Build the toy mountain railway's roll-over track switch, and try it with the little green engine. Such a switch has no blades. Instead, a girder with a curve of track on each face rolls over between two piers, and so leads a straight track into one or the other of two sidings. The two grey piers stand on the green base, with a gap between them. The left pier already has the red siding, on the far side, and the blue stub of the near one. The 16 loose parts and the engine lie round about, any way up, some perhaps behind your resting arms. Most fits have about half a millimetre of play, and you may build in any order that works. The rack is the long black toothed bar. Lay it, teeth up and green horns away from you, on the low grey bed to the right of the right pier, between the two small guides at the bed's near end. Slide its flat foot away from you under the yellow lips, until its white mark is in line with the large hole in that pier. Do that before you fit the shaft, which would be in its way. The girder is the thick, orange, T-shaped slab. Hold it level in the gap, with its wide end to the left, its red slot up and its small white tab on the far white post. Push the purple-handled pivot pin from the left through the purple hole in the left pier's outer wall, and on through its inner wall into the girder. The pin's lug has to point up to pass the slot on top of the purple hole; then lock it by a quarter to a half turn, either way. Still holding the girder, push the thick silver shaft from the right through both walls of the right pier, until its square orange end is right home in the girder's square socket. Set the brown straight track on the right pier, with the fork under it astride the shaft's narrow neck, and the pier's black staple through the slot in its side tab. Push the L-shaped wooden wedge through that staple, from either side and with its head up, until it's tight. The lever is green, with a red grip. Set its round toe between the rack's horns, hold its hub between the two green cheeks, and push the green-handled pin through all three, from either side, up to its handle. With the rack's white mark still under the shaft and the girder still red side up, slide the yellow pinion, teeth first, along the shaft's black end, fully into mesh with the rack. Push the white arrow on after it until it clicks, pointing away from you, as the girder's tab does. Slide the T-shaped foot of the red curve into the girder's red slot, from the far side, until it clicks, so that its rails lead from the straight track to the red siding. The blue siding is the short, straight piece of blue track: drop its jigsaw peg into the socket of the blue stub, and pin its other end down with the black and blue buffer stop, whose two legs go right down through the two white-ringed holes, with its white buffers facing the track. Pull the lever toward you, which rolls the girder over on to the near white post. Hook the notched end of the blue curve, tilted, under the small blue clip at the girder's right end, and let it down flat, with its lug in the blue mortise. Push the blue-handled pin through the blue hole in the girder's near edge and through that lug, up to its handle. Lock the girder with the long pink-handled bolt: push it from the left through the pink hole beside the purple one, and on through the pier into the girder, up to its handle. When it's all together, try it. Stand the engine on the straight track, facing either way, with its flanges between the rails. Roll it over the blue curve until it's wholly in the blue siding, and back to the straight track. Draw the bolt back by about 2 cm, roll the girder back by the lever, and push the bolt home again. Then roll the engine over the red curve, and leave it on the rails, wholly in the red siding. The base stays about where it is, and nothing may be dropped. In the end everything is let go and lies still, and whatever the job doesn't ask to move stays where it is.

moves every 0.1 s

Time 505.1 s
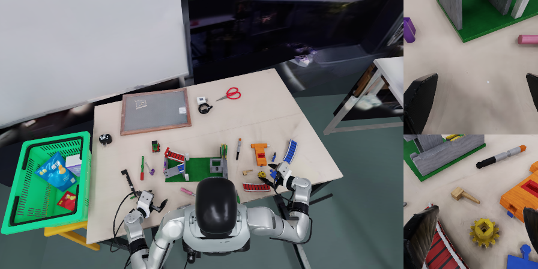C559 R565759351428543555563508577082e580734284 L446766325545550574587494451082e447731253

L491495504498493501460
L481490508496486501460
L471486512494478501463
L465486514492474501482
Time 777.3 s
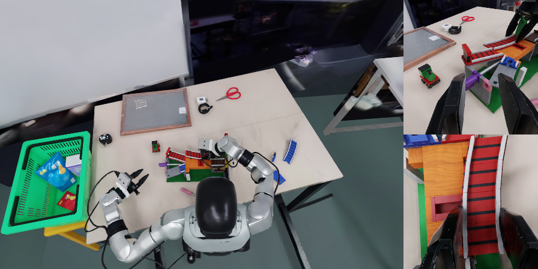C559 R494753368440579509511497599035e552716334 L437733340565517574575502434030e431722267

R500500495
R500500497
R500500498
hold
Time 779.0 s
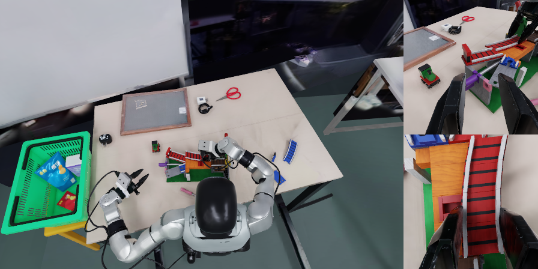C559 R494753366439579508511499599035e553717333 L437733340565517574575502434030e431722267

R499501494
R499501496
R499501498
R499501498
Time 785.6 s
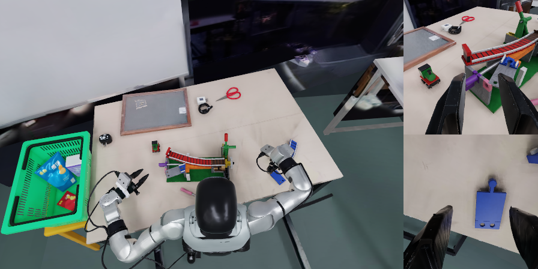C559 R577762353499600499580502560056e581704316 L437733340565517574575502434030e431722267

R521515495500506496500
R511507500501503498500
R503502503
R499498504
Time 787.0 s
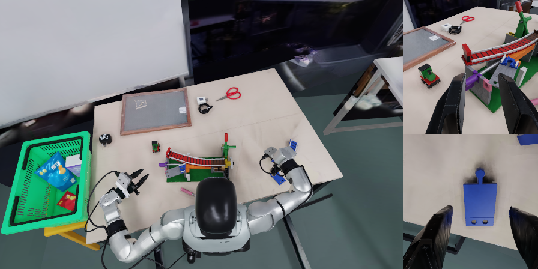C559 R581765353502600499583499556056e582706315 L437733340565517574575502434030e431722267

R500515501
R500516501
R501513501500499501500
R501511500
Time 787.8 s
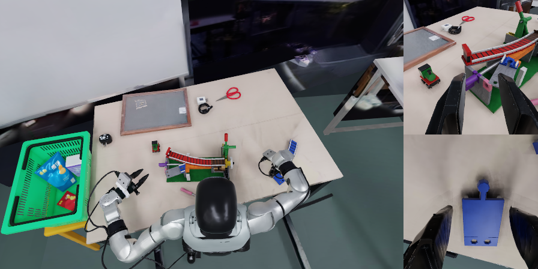C559 R580773353500600499581501558056e581710316 L437733340565517574575502434030e431722267

R502508499
R502506499
R502504499
R502502499
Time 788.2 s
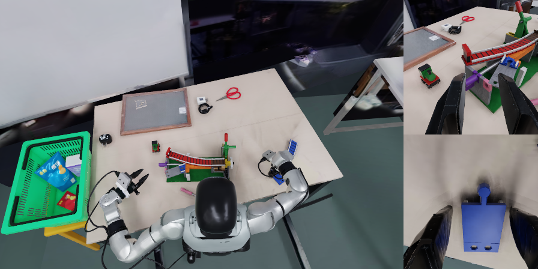C559 R580774353500600499582501558056e581711316 L437733340565517574575502434030e431722267

R502501499
R502501499
R501501499500500499460
R501501499500499499460
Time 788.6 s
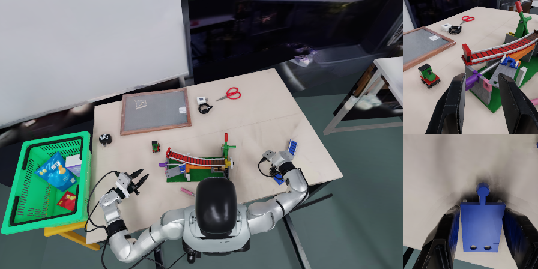C559 R581774353500600499582500558042e581711316 L437733340565517574575502434030e431722267

R501501499500499499460
R501501499500500500462
R501500499500500500462
R500500499500500500462
hold
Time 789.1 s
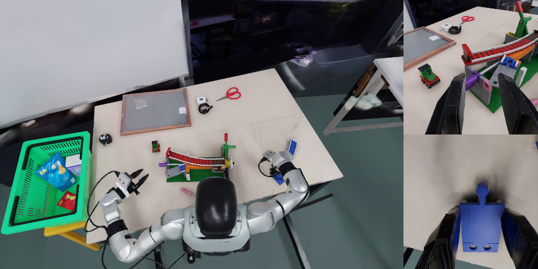C559 R581774353500600500582500558039e581711316 L437733340565517574575502434030e431722267

hold
hold
hold
R500490499 L512498503499503495523
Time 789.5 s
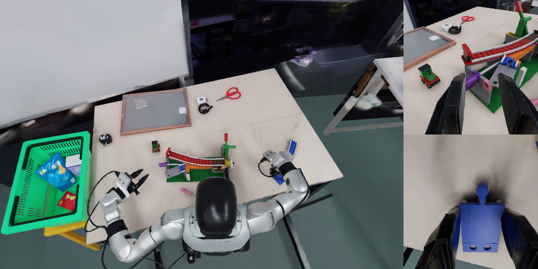C559 R581774353501600500582500558039e581711315 L437733340566517574575501433035e431722268

R500479499 L523496506498506491523
R489472504501496507490 L541494510497511484512
R478472510502493515490 L551491514496514480500
R460475513503488525490 L560491516495516476500
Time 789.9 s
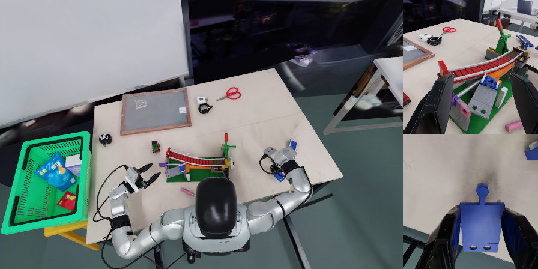C559 R577766354491600500578507562039e582707315 L450730344576505565565487425052e430724272

R448477516505486533490 L563492516494517475500
R440474515506487537490 L565493516493517474500
R435470514507488539490 L565494515493518474500
R433465509507490539490 L565495514492518474500
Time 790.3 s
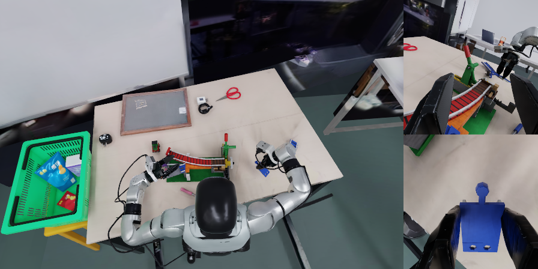C559 R557758358451587501560533573039e581707316 L472726351586482548541467415052e432731284

R434461508507492539490 L566495514492518475500
R435455506508494540490 L560496513492517478500
R435451505508494540490 L553498512493516481500
R439447504508496541490 L540500508494512486500
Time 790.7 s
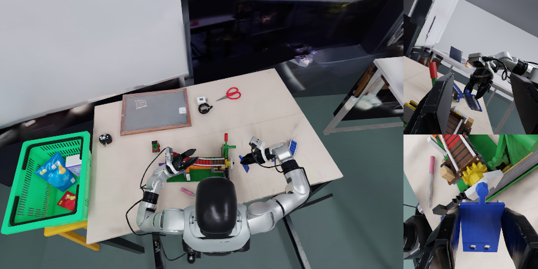C559 R537745359418557502537550579039e581712316 L492723356586462534515454412052e440740297

R441444504508498542490 L532500506496509490500
R448443504508501542490 L519499502498506495500
R452441505508502542490 L511498500500504498500
R460443507508504542490 L506499498
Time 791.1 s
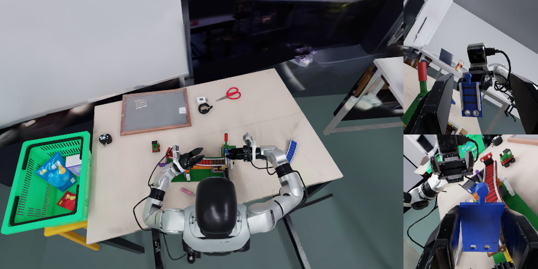C559 R521732361402518506516556581039e579719316 L497724358585457532508450414052e444743300

R466446507508506542490e480537499 L505497498
R476454507507508538490e478537497 L505496498
R482460508507509533490 L505496498
R489470506506508525490 L504498498
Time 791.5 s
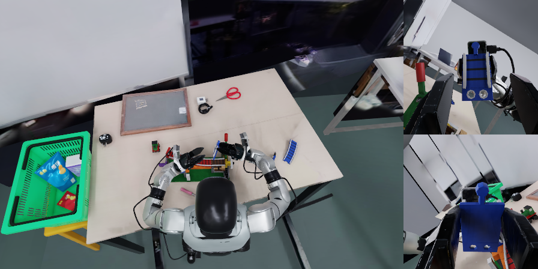C559 R511719363405474516499555583039e571732314 L497723357585457531507451413052e444743301

R491479503505506519490 L503499498
R496486501504503511490 L502499499
R498489499503500506490
R499491498502499503490
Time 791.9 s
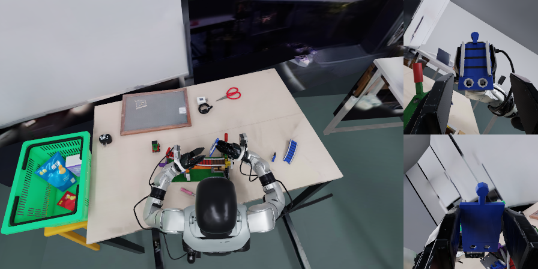C559 R509716365411460521496553585039e567736313 L498723357585457530506451413052e444743301

R498492497502499503490
R498492498502499503490
R498492497502498503490
R498494497501498502490
